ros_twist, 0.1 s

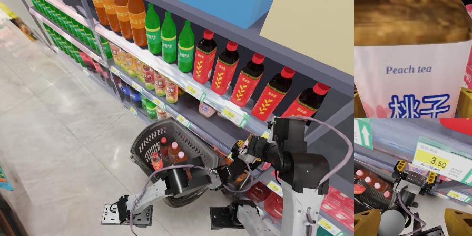R 174 -265 834, 54 -18 -82, -30 -95 0, 61. L 278 -319 603, 75 -66 1, -66 -75 -1, 80. Camera -95 28 1405, 55 0 -83, 2 -100 1

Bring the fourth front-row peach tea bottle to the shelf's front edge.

right_twist: {linear: {x: 0.000, y: 0.000, z: 0.000}, angular: {x: 0.00, y: 0.00, z: 0.00}}
right_gripper: {position: 0.062}
left_twist: {linear: {x: -0.001, y: 0.000, z: 0.005}, angular: {x: 0.00, y: 0.00, z: 0.00}}
left_gripper: {position: 0.090}
